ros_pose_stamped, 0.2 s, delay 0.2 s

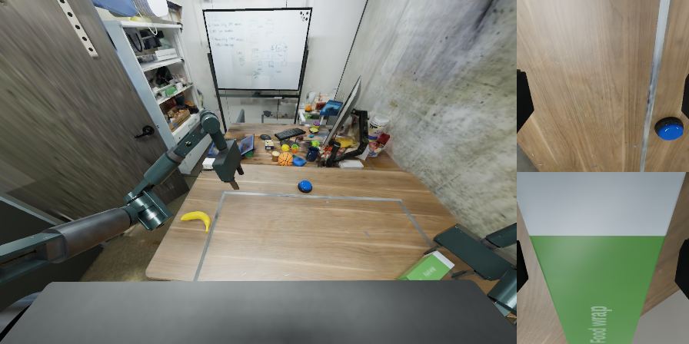R 254 -707 66, -11 22 -97, -91 -42 1, 80. L 533 91 254, -3 -24 -97, 99 -16 0, 80. Base. Camera 106 0 721, 71 0 -70, 0 -100 -1
right_pose: {position: {x: 0.2544, y: -0.7069, z: 0.0661}, orientation: {x: -0.837, y: 0.533, z: 0.107, w: 0.063}}
right_gripper: {position: 0.0798}
left_pose: {position: {x: 0.5329, y: 0.0906, z: 0.2542}, orientation: {x: 0.755, y: 0.645, z: -0.090, w: 0.079}}
left_gripper: {position: 0.0800}
base: {forward: 0.0000, left: 0.0000, turn_left: 0.000}

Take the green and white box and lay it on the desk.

right_pose: {position: {x: 0.2564, y: -0.7126, z: 0.1441}, orientation: {x: -0.837, y: 0.533, z: 0.107, w: 0.064}}
right_gripper: {position: 0.0800}
left_pose: {position: {x: 0.5330, y: 0.0904, z: 0.2542}, orientation: {x: 0.755, y: 0.644, z: -0.090, w: 0.080}}
